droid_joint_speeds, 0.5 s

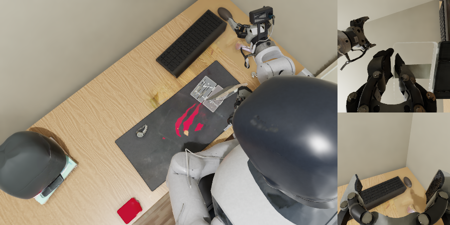R joints -88 -83 103 -138 -91 13 45, 450 -391 351, 93 -37 -4, -37 -93 0, 121. L joints 35 -111 39 -67 146 16 -82, 274 -270 162, 73 -64 25, 39 8 -92, 2. Camera 158 216 1197, 22 -19 -96, -66 -76 0

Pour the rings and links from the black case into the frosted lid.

[0.00, 0.00, 0.00, 0.00, 0.00, 0.00, 0.00, 0.00, -0.16, 0.56, -0.46, -0.84, -0.25, -0.19, 0.30, 1.00]
